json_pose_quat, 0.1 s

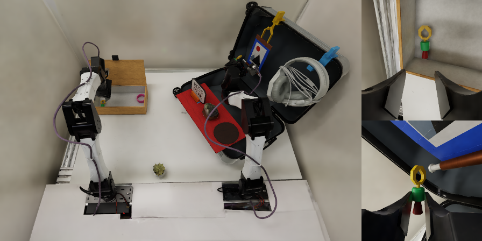R 623 -308 218, 87 -48 7, -25 -58 -78, 19. L 470 405 109, 33 31 -89, 9 -95 -29, 47. Camera -180 5 950, 52 -2 -86, -2 -100 2
{"right": {"position": [0.623, -0.308, 0.218], "rotation": [0.144, -0.521, 0.438, -0.719], "gripper": 0.019}, "left": {"position": [0.470, 0.405, 0.109], "rotation": [0.155, -0.973, -0.018, -0.172], "gripper": 0.047}}

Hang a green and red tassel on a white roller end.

{"right": {"position": [0.621, -0.314, 0.218], "rotation": [0.134, -0.511, 0.449, -0.721], "gripper": 0.000}, "left": {"position": [0.469, 0.405, 0.109], "gripper": 0.048}}
